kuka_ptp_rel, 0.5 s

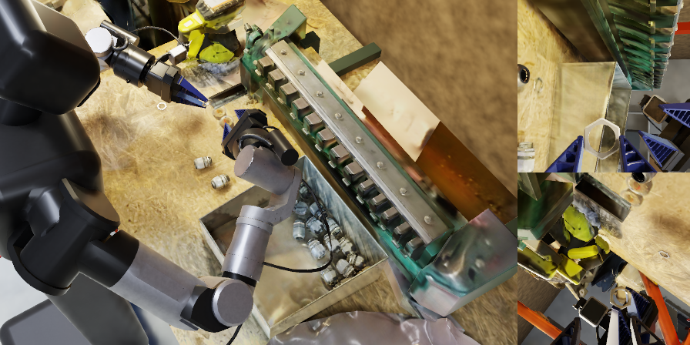R joints -40 -43 28 -102 -90 55 5, 414 18 202, 24 81 -53, -80 -15 -59, 36. L joints 1 29 5 -108 98 54 75, 393 126 167, 58 -78 -22, 7 -22 97, 27. Camera 41 -701 1281, 27 45 -85, 85 -53 0

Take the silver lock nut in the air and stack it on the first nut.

R: PTP_REL {A1 -5.43, A2 -2.97, A3 3.35, A4 -2.54, A5 4.48, A6 5.40, A7 -3.03}
R: GRIP(37.2)
L: PTP_REL {A1 7.11, A2 6.41, A3 0.15, A4 -8.78, A5 -14.26, A6 -2.31, A7 -7.70}
L: GRIP(12.6)
